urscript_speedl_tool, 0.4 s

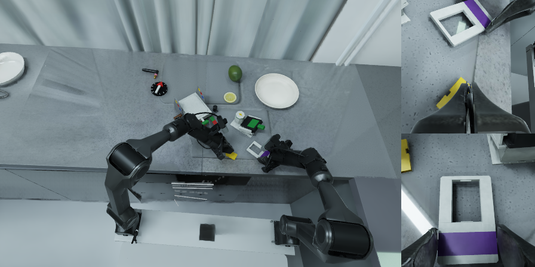R 258 848 357, -41 81 42, 68 -4 73, 54. L 122 829 367, 75 64 -17, 12 -38 -92, 0. Camera 873, 1 88 47, 100 -1 0

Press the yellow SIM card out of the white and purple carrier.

speedl(in_tool([-0.001, -0.001, 0.000, -0.01, 0.00, 0.01]), a=5) # right
rq_move(221) # right
speedl(in_tool([0.000, 0.000, 0.000, 0.00, 0.00, 0.00]), a=5) # left
rq_move(255) # left
